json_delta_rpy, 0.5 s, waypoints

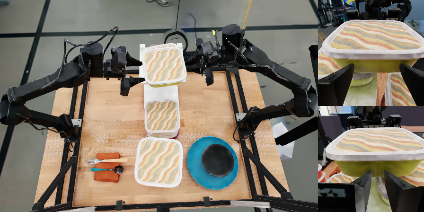R 153 -103 375, -9 96 -28, 100 8 -4, 17. L 134 63 379, 11 -96 -27, -99 -11 0, 65. Camera -256 16 968, 38 -2 -92, -4 -100 0

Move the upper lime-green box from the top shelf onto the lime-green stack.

{"right": {"position": {"x": -34.9, "y": 2.7, "z": 0.9}, "rotation": {"roll": 0.6, "pitch": 0.2, "yaw": -1.1}, "grip": 0.21}, "left": {"position": {"x": -29.0, "y": 0.0, "z": -2.9}, "rotation": {"roll": 0.4, "pitch": 0.4, "yaw": -1.8}}}
